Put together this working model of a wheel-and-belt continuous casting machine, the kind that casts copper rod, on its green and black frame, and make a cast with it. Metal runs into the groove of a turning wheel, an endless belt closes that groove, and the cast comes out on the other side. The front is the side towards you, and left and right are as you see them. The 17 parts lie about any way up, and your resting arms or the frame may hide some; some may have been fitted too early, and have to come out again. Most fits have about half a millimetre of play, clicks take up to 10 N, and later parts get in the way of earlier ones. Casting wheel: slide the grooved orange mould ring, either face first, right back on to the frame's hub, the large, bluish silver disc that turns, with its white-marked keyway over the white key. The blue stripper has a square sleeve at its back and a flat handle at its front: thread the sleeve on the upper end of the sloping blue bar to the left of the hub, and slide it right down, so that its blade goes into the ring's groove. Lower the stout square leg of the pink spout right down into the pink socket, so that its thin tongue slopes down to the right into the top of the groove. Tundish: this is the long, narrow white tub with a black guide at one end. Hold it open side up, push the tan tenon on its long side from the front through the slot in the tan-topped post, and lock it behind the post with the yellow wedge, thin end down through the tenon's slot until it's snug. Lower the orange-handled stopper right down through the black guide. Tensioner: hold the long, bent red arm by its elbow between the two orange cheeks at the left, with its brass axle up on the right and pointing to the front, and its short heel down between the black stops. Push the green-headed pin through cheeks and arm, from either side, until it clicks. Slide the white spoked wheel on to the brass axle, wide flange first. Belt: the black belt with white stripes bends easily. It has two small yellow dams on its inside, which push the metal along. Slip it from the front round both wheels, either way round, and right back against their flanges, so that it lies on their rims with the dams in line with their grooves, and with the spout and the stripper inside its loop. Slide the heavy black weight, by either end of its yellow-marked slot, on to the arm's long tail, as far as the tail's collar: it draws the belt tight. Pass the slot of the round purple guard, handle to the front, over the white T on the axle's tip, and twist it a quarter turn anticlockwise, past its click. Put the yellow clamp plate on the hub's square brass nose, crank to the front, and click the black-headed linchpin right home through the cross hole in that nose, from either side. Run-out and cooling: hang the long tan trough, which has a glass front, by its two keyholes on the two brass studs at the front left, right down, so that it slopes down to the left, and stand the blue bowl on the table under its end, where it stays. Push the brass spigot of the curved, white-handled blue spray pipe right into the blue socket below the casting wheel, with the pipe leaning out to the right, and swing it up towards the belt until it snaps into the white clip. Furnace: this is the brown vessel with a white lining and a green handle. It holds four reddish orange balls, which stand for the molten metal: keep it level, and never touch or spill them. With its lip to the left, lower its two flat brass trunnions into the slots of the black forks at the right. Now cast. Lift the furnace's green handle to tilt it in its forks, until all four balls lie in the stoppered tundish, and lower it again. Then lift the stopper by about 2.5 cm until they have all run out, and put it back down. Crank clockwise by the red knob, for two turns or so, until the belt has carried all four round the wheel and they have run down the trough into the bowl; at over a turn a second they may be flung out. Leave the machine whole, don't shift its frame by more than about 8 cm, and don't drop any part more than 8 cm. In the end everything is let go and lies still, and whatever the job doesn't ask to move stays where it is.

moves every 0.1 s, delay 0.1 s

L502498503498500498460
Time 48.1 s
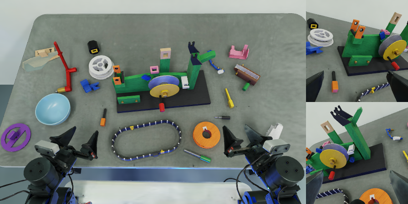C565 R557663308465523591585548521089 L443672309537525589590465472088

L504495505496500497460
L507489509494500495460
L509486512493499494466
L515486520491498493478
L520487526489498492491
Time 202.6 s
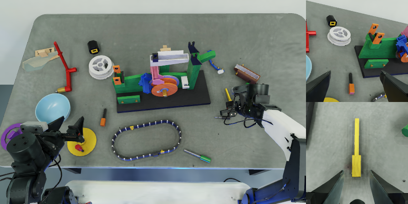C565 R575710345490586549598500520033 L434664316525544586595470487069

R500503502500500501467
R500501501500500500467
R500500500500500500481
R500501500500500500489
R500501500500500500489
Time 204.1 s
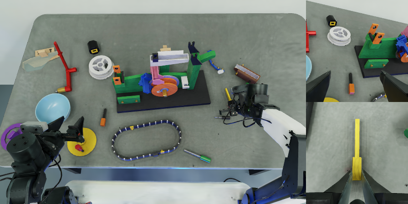C565 R575711346489586549598501520012 L434664316525544586595470487069

R498474502502496497490
R497471503504492494490
R495466503506488490490
R495461503507485488490
R494460502508484486490
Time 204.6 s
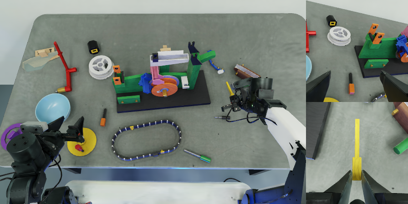C565 R574696348490583555595491531012 L434664316525544586595470487069

R495462501508483485490
R495464499508484485490
R495464498508484485490
R494463497508484484490
R494463496508484484490
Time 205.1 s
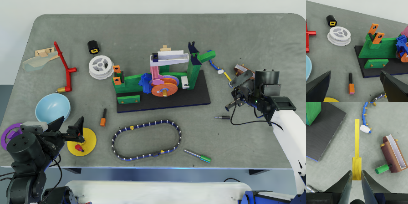C565 R571678348492576564580466550012 L434664316525544586595470487069

R495463494508485484490
R495463492508485484490
R495463491508485483490
R495463490509485483490
R495465489508486483490
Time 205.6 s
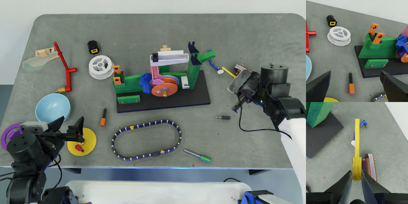C565 R569660345493568573556442560012 L434664316525544586595470487069

R495466490508486483490
R494468493507486482490
R493471496507487482490
R491475503505487481490
R490479508504487481490
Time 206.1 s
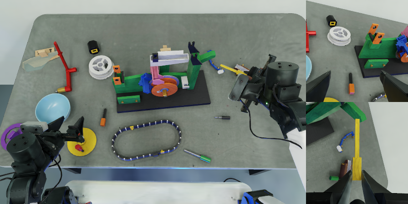C565 R565645344493561579526425561012 L434664316525544586595470487069

R489483514503487481490
R487486516503487481490
R485486518503486480490
R484487518503486480490
R484488517503487480490
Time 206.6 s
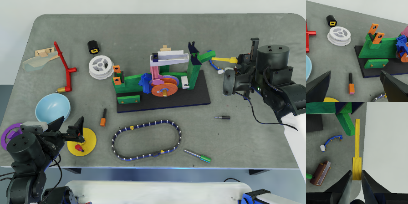C565 R559639353493560580490420559012 L434664316525544586595470487069

R483489517503487481490
R482489517503487481490
R481490517503487480490
R480491516503488480490
R480492515503488480490
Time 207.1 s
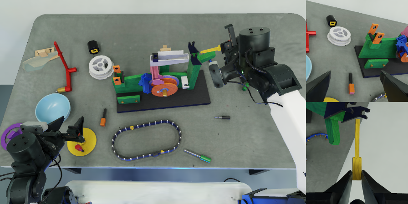C565 R549634362493558581456425550012 L434664316525544586595470487069

R479493515503488480490
R478494515503487480490
R477495514503487480490
R477496513503488480490
R476496512504488480490
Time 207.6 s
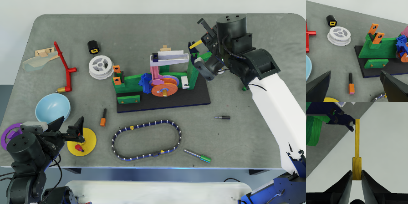C565 R538631370493556582428440535012 L434664316525544586595470487069

R476497512504488480490
R475498512504488480490
R474498511504488479490
R473500509503488479490
R473501508503489479490
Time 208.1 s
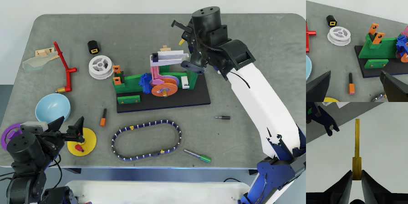C565 R525630376492553584409462515012 L434664316525544586595470487069

R473503507503489479490
R474504506504489480490
R484503503502493486490
R487502503502495488490
R488502503503495488490
